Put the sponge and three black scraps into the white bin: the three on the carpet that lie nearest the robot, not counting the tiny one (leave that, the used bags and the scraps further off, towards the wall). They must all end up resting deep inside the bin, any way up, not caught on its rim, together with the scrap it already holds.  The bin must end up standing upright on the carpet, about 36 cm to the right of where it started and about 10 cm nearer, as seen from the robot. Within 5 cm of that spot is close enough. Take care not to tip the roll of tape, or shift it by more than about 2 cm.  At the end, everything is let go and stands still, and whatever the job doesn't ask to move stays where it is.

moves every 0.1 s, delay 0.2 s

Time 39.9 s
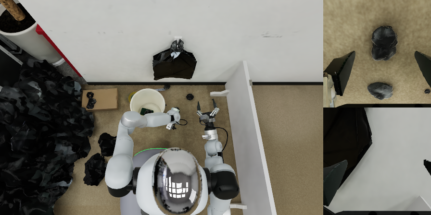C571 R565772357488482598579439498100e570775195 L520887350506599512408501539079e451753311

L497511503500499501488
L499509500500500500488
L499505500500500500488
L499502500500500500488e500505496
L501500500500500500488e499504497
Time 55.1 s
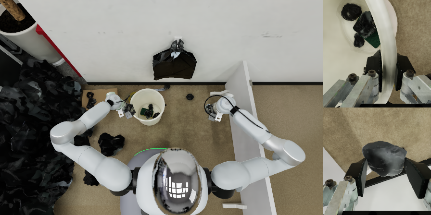C571 R579803346496597523408488536049e641719264 L445840357530595509411531467016e380717285

L500484501
L501473501
L504466503
L505475505
L504488505
L502496502
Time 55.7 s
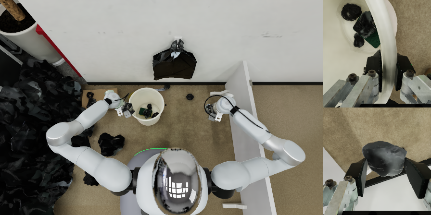C571 R579803346496597523408488536049e641719264 L444831357528595509411530466016e379715283

L503497501
L503497501
L503497501
L502497502
L501497502
L500498501
hold
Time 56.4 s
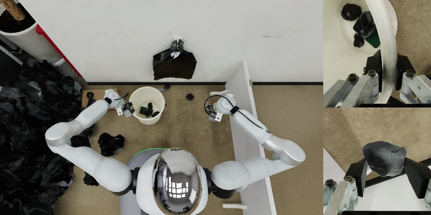C571 R579803346496597523408488536049e641719264 L445830357529595509411530467016e379714283

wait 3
L512500498
L523500495500501500490
L534500493500503499490
L537500492500503499490
L537501491
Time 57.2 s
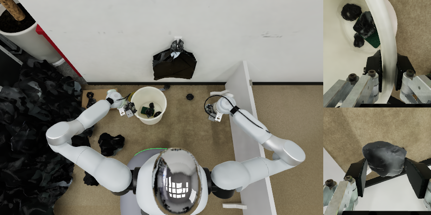C571 R579803346496597523408488536049e641719264 L452830356529595509410530468016e380715285

L538501490500503500490
L538501490500504500490
L537501491500503500490
L537501491499502500490
L537501490499503500490e514515512
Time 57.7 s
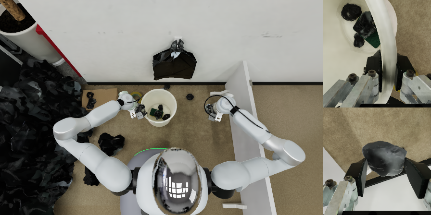C571 R579803346496597523408488536049e641719264 L469830352529595508409530472016e385718292

L538501491500503499490e514516512
L538501491500502499490
L537501491500503500490
L537501491
L537501491500503500490
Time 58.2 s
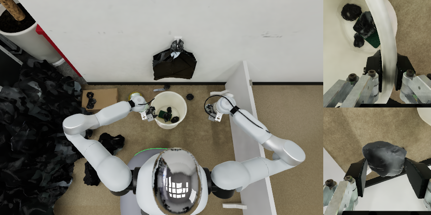C571 R579803346496597523408488536049e641719264 L487830348530595507408530476016e393724299

L537501490
L537501491500502499490
L536501491500503499490e522516511
L536501491e524517511
L536502492499502500490
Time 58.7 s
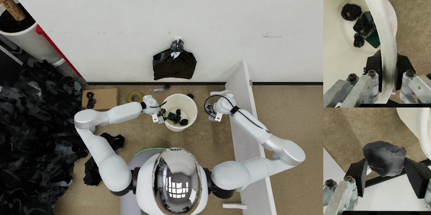C571 R579803346496597523408488536049e641719264 L505829344530595506407531480016e403728306

L537502492
L536501493500502500490
L536501493500503500490
L533502493
L521503496
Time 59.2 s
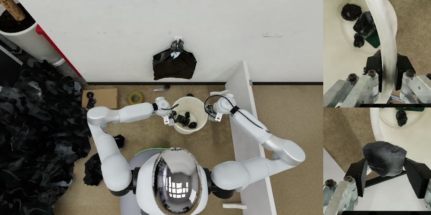C571 R579803346496597523408488536049e641719264 L523829340531595504406531484016e415733312

L513510497500501500490
L511516498
L511517496e513514498
L509513495e510513498
L504512498
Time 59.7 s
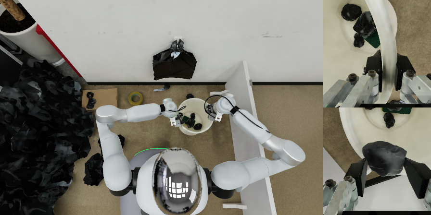C571 R579803346496597523408488536049e641719264 L532833338531595504406531485016e423737314

L502511500
L501510500
L500510498
L501510498
L500510498
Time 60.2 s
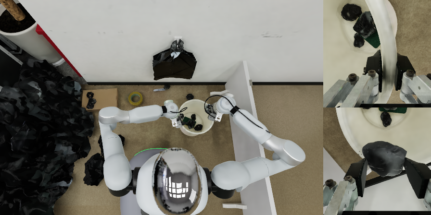C571 R579803346496597523408488536049e641719264 L533837338531595504406531485016e425740314

L500507498500501500540
L500505498500501500540
L499504499500500501534
L499504499500500501514
L498504499
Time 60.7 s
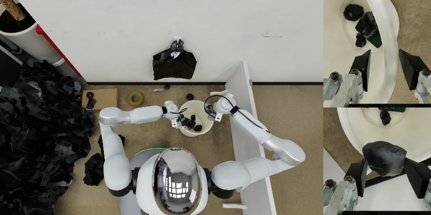C571 R579803346496597523408488536049e641719264 L534839338532595504406532486053e426741313

L497504499
L498504498
L499503499
hold
hold
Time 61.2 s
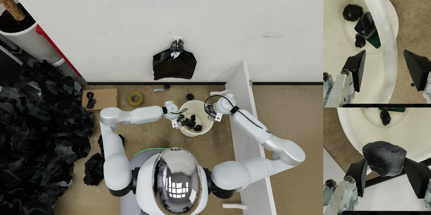C571 R579803346496597523408488536049e641720265 L533840338531595504406531486055e426741313

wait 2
R495511501496505501500 L496485499
R489522503493510502500 L491471498
R489521504494509502500 L493471501
R492521503495507502500 L493470501
R494524502495508501500 L490467498
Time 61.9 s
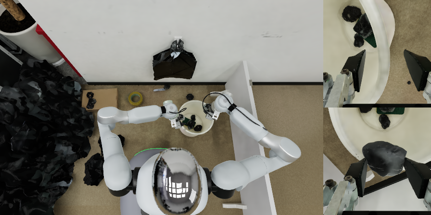C571 R576808347496598518412488546049e638723269 L531833337531595504406531486055e422738313

R493525501494507501500 L490465500
R494525500495506501500e491505515 L486467500
R496526502496506500500e492503514 L480469498
R496525502497505500500 L479472498e478490491
R495525502497504500500 L479473496e477489490
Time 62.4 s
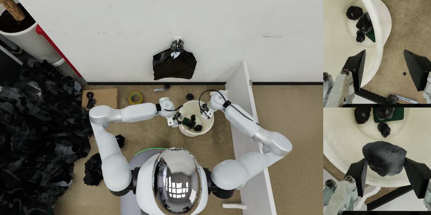C571 R573819348496599510418491557049e634728275 L523819336530595503406531485055e414731312

R497526501497503500500 L477473495
R498525500498503499500 L476475496
R499530500498503499500 L487484499
R498535501e490509509 L497493500
R499539500498502499500e489511509 L501498500
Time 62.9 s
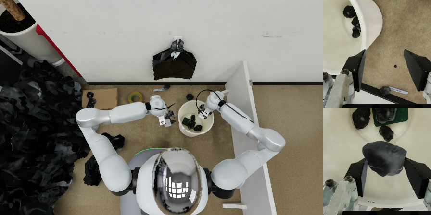C571 R571831350497600507422493562049e630733279 L512809334531595504406531485055e404726308

R501538500498503498500 L501498500
R499537500498503499500
R500539499498503499500 Le501493503
R500539499498503499500 Le501492503
R500539499498502499500
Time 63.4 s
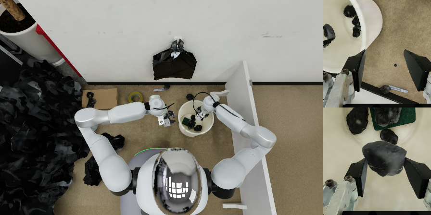C571 R571848350498600505424496565049e624739283 L513808334531595503406531486055e403725308

R500538500498502499500
R500538499498503499500
R500535499499503499500
R501531499
R501525499499501499500
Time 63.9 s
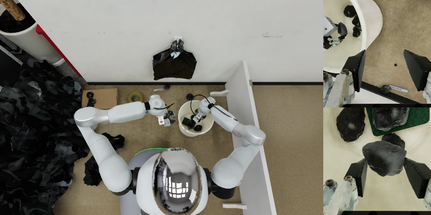C571 R570866351499600503427498568049e617747286 L513808334531595504406531486055e403724308

R501515499
R500512499e491510499
R499512500499501499500e491510499
R498513499
R498511500 Le501494503
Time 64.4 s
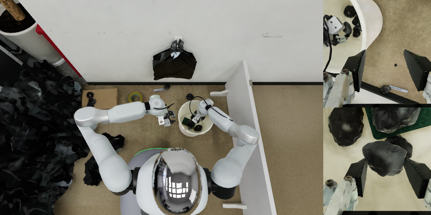C571 R571874351501600502428500569049e612751287 L513808334531595504406531486055e403723308

R500509500 Le501494503
R500509499
R499509499500501500500
R499508499499501500522
R499506499500500500522
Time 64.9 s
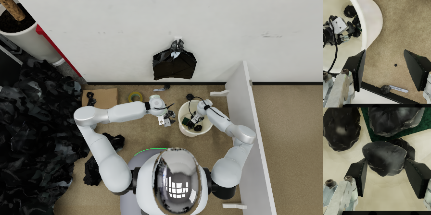C571 R570878351501600501429500570049e610753288 L513808334531595504406531486055e403722309

R500504500500500500516
R500502499
R500502499
R499501499
R499501499
